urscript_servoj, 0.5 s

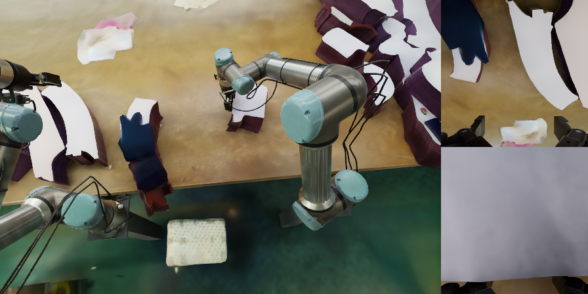R joints 116 -61 95 -119 -96 -45, 495 -107 54, -4 -13 -99, -95 32 0, 75. L joints 72 -127 113 -104 -81 -16, 375 529 430, 49 0 -87, -1 100 0, 87. Camera -180 3 1058, 41 -3 -91, -9 -100 -1
servoj([2.0258, -1.0627, 1.6594, -2.0700, -1.6704, -0.7849]) # right
rq_move(37) # right
servoj([1.2560, -2.2113, 1.9654, -1.8167, -1.4198, -0.2865]) # left
rq_move(0) # left

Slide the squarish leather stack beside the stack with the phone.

servoj([1.8121, -1.3043, 2.0244, -2.2011, -1.6782, -0.8833]) # right
rq_move(36) # right
